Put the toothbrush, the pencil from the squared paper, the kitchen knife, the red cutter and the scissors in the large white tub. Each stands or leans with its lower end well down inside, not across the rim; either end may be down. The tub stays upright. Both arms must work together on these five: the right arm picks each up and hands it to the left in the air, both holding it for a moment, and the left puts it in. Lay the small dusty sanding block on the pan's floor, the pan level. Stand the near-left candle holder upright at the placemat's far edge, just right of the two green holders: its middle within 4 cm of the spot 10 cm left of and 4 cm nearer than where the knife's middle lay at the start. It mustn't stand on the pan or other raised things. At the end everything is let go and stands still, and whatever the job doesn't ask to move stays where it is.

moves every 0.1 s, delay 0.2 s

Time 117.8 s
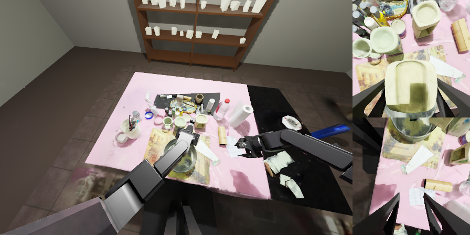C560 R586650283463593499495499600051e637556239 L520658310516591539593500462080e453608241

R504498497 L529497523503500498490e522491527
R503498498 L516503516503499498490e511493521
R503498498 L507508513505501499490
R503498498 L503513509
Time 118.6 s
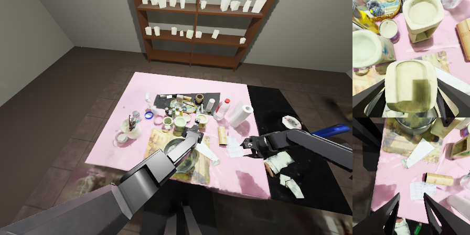C560 R591650283466594499496500600051e639553238 L528670316514591540592502462080e462606251

L511493512503500497490e503494515
L508490516506502499490
L504493514504500499490
L504496512503500499490
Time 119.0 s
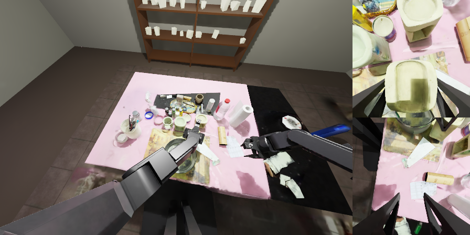C560 R592650282466594499496500600051e639553238 L530673315516591539593500463080e464605254

L506495513504500498490
L509490513504500497490
L511486513504500497490e503495511
L512483514504499497490e503496510
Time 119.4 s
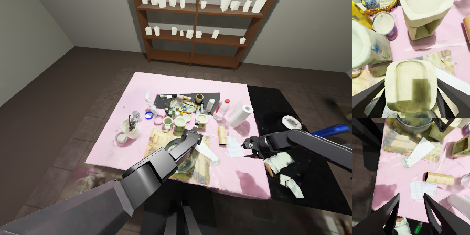C560 R592650282466594499496500600051e639553238 L528677315514591539592502462080e464604254

L509483516505501499490
L506485514505500498490
L507485514504500498490
L507487511503500498490
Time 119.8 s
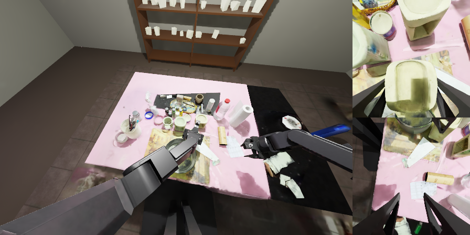C560 R592650282466594499496500600051e639553238 L529677315515591539593501462080e464604256

L507488509503500498490
L507492504
L505496501
L504498500
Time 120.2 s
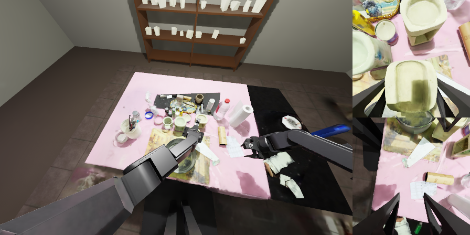C560 R592650282466594499496500600051e639553238 L530674318516590542593501463080e464603257

L503498500
L502498500
hold
hold
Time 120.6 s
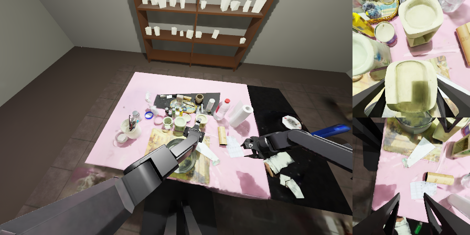C560 R592650282466594499496500600051e639553238 L531673318516589542593501462080e464603257

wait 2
L498503501
L497506502
L494510503
L492515502498499500490
L493515500
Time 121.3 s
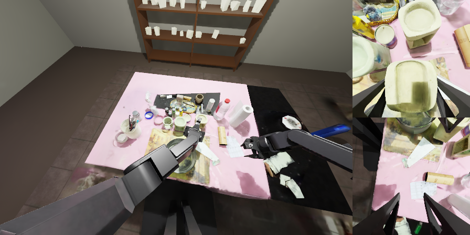C560 R592650282466594499496500600051e639553238 L531673319518588544592500462080e465603257

L494514498
L497510498e500496508
L498506498e499497507
L496503501501502503514
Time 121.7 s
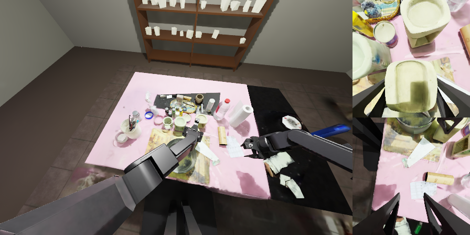C560 R592650282466594499496500600051e639553238 L530677320518589542593499463080e465603258

L493505499500501502513
L493506498499500502511
L491509495498500503500
L492510492498500502500
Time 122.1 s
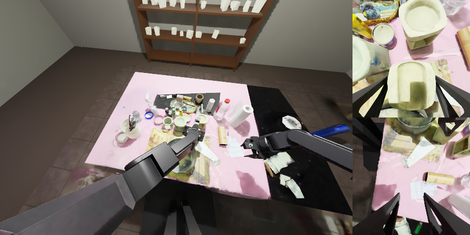C560 R592650282466594499496500600051e639553238 L531676321519588543593498463091e465602260

L492509494
L492508495
L492498492
L493488488
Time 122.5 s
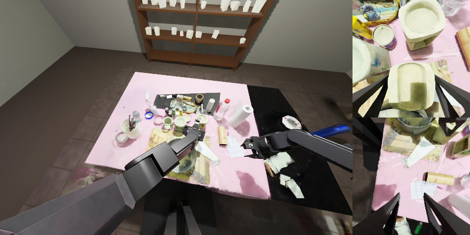C560 R592650282466594499496500600051e639553238 L531676321519588543593499462091e465602260

L495472486
L490464487
L486457487503501498500
L483453486503501498500
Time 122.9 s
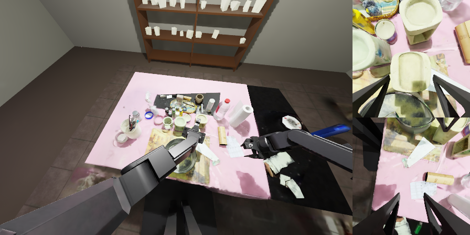C560 R592650282466594499496500600051e639553238 L529671316517590541593500463091e461604256

L479450485503501497500
L476450484502501497500
L473449484502500497500
L473449485503500497500
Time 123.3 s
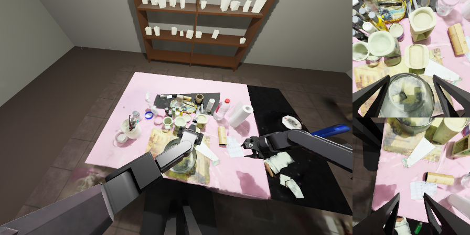C560 R592650282466594499496500600051e639553238 L521655309516590541593500463091e448605251

L485467491503501498500
L496485497502501498500
L500496498
L499497499
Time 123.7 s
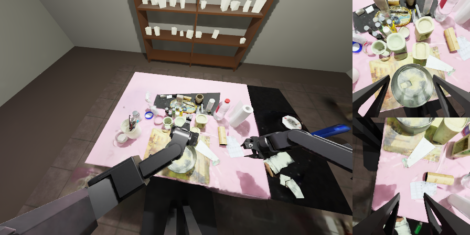C560 R592650282466594499496500600051e639553238 L513641305518589542593499463091e437605249

L500497499
L500497499
L499498499
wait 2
L498501500
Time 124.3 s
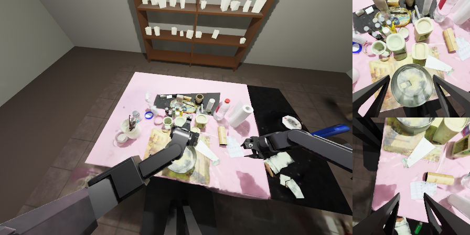C560 R592650282466594499496500600051e639553238 L513640305518589542593499463091e437605249

hold
hold
hold
hold
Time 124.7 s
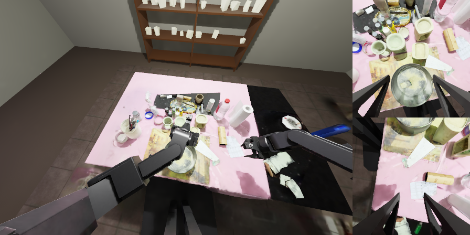C560 R592650282466594499496500600051e639553238 L513640304518589542593499463091e437605249

hold
hold
hold
hold
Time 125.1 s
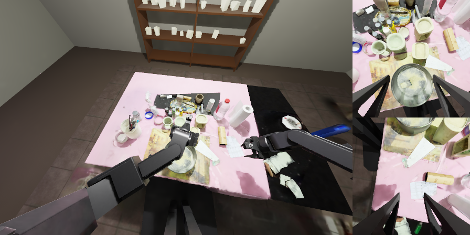C560 R592650282466594499496500600051e639553238 L513640304518589542593499463091e437605249

hold
hold
hold
hold
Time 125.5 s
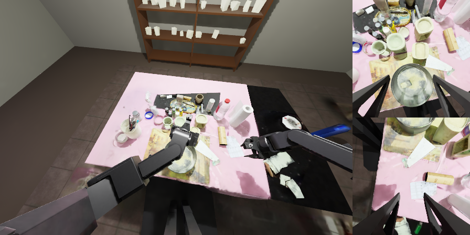C560 R592650282466594499496500600051e639553238 L513640304518589542593499463091e437605249

done
